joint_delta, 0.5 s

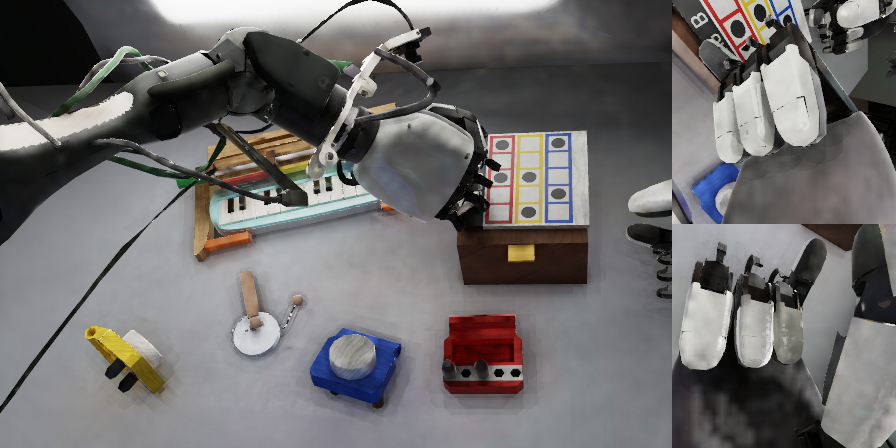R joints -61 -73 123 90 -58 -8, 487 -259 76, 67 74 0, 0 0 100, 24, tips 39 99 68, 42 49 74, 22 76 5, 36 77 -8, 48 76 -26. L joints 13 -105 111 -57 57 -150, 541 -71 93, 31 6 -95, -40 -89 -19, 33, tips 37 -96 65, 37 -36 68, 23 -70 6, 37 -68 -8, 51 -65 -21. Camera 6 -211 719, 56 29 -77, 20 -96 -22

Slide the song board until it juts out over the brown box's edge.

R500500500500500500507t500500500i500500500 L497451544510499494507t500500500i500499500
